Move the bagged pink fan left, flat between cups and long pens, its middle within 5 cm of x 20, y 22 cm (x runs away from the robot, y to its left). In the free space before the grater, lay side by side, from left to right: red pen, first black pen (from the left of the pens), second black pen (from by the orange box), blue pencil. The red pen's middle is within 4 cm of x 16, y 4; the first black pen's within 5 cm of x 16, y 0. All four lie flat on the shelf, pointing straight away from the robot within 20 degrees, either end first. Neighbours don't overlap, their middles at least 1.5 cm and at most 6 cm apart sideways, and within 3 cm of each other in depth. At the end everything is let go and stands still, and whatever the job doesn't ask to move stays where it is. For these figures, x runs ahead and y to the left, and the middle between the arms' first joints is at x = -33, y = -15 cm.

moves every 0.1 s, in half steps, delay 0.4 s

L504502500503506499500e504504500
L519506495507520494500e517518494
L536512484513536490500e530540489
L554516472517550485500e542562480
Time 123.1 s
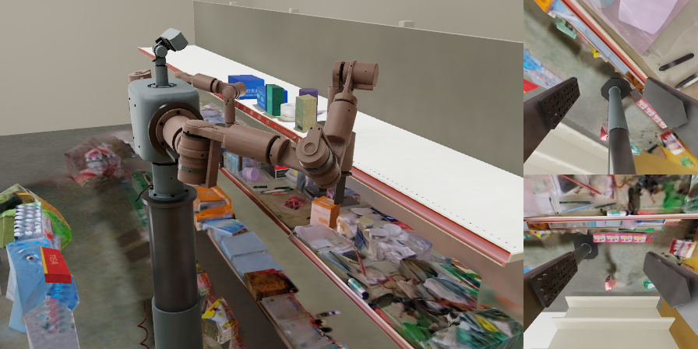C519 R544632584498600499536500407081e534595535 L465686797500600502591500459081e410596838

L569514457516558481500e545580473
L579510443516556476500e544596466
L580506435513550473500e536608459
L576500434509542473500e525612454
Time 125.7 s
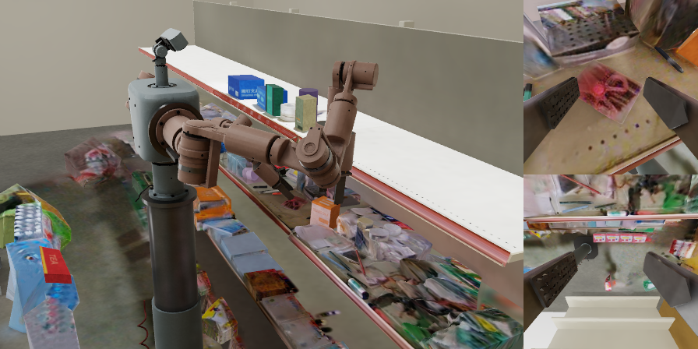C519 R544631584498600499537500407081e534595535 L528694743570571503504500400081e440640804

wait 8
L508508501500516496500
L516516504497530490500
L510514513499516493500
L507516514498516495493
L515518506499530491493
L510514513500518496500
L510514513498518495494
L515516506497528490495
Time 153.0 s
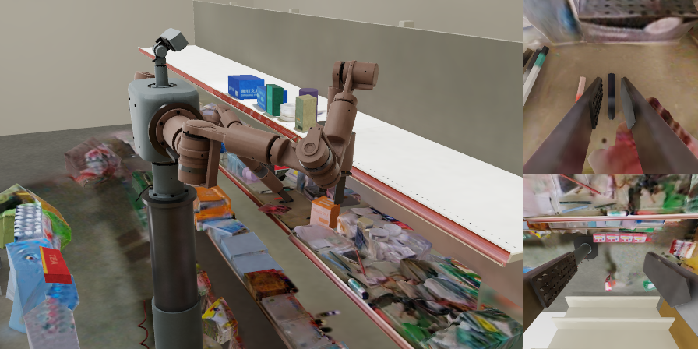C519 R544631584498600499537500407081e534595535 L525701750562574525538500407021e457622794

L502474501500500500518
L502484501500500500506
L500494500
hold
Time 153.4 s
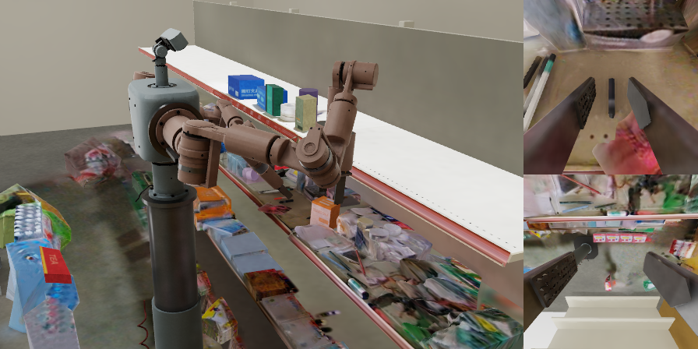C519 R544631584498600499537500407081e534595535 L525697750562575525538500407045e459618794

hold
hold
L494502493498496499500e500508496
L471506475490488498500e499526487
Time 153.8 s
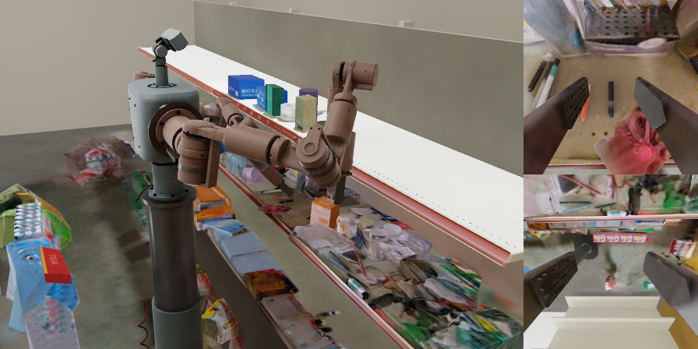C519 R544631584498600499537500407081e534595535 L525694750562575525537500407056e459616794

L443508453477476497500e496548477
L423508441469468496500e492566467
L413506437465462497500e489576459
L411502443465458497500e484578455
L418498452467460497500e482572454
L433498464473466498500e483558463
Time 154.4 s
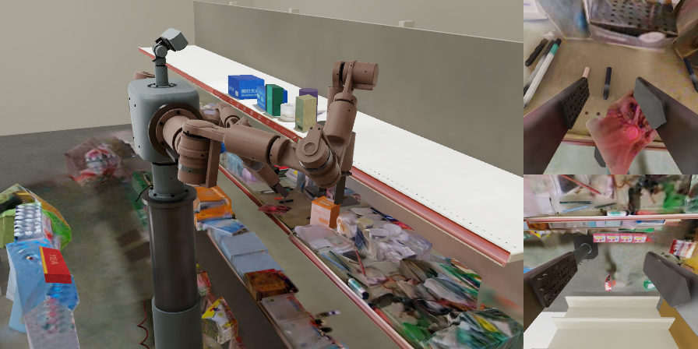C519 R544631584498600499537500407081e534595535 L517695744560576525550489414056e458622791

L456498480483478500500e488536476
L480500490494494500500e496516490
L495500496
hold
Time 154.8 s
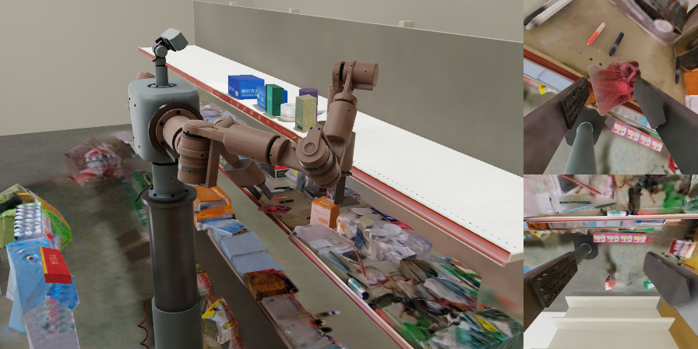C519 R544631584498600499537500407081e534595535 L501694735555580524572469438056e456636784

hold
hold
L500500500500498500500e501500498
L500502500498492499500e502500494
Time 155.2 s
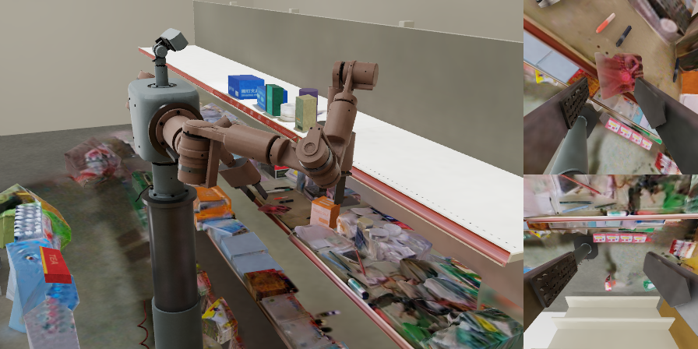C519 R544631584498600499537500407081e534595535 L497694732554581523575465444056e454640781

L501504498493486495500e502500494
L499506497490482494500e503500493
L498508499490478494500e502502490
L499508497487472490500e504502484
L500510496486468488500e505502483
L497510497484468487500e503502482
